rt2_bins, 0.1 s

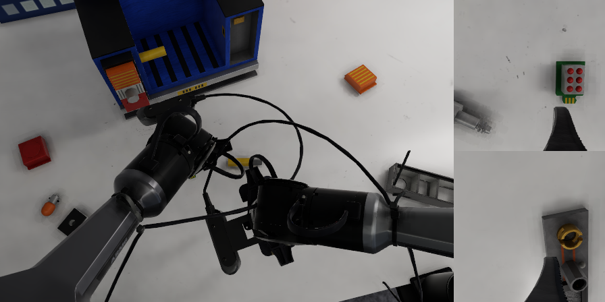R 192 -21 89, 17 -5 -98, 98 11 16, 60. L 320 80 82, 26 1 -97, 8 -100 0, 39. Camera 91 66 683, 36 -9 -93, -24 -97 0

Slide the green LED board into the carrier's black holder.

0 128 129 126 127 129 131 101 128 128 128 128 128 128 158
